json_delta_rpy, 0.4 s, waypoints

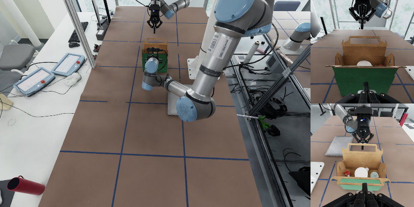R 432 -121 285, 2 66 -75, 100 -2 1, 0. L 426 112 195, -2 -85 -53, -100 2 0, 0. Camera 378 1109 1013, 2 -58 -82, -100 -4 -1

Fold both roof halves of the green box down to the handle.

{"right": {"position": {"x": -11.8, "y": -5.3, "z": -45.5}, "rotation": {"roll": 8.8, "pitch": 0.7, "yaw": 0.0}}, "left": {"position": {"x": -0.2, "y": -0.2, "z": 0.0}, "rotation": {"roll": 0.0, "pitch": 0.1, "yaw": 0.0}}}
